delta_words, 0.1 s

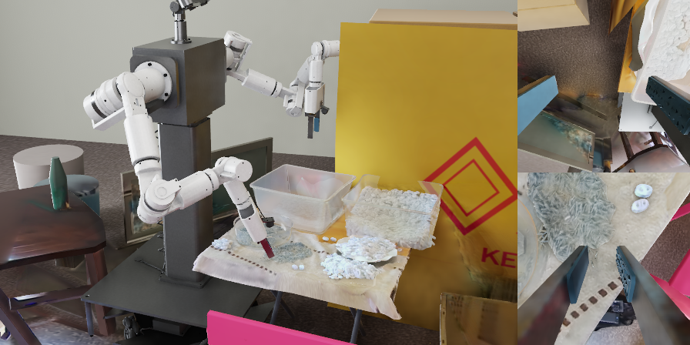R 31 848 1628, 41 90 13, 18 6 -98, 29. L 214 644 2231, -1 100 0, -32 0 -95, 94. Camera 890, 0 34 94, 100 0 0

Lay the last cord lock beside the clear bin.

R left 41 up 2 away 20 tipaway 1 cw 13 tipleft 7 close 1 L right 0
